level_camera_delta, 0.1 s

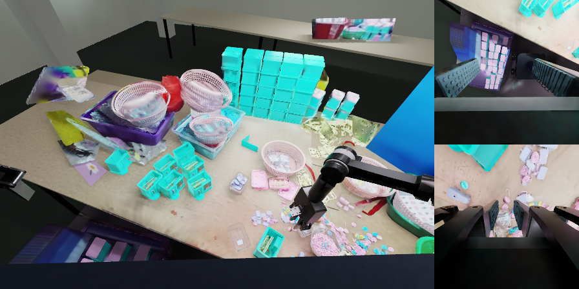R 316 767 294, 1 100 0, -18 0 98, 27. L -463 384 203, 2 100 1, 100 -2 3, 84. Base. Camera 845, 0 72 69, 100 0 0

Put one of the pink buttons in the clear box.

R499519497499500500502 L500500500 B500500500
